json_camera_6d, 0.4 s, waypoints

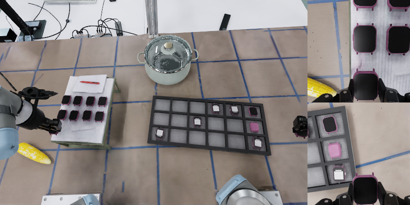R 533 101 606, 5 41 91, 97 19 -14, 38. L -398 104 672, 5 42 91, 100 2 -6, 38. Camera 813, -5 -41 -91
{"right": {"position": [0.533, 0.101, 0.606], "rotation": [0.231, -0.893, 0.387, 0.971, 0.190, -0.143], "gripper": 0.038}, "left": {"position": [-0.398, 0.104, 0.672], "rotation": [0.047, -0.909, 0.414, 0.998, 0.022, -0.065], "gripper": 0.038}}

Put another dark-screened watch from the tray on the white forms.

{"right": {"position": [0.533, 0.101, 0.606], "rotation": [0.232, -0.892, 0.387, 0.971, 0.190, -0.144], "gripper": 0.019}, "left": {"position": [-0.399, 0.108, 0.677], "rotation": [0.053, -0.911, 0.410, 0.997, 0.028, -0.066], "gripper": 0.019}}
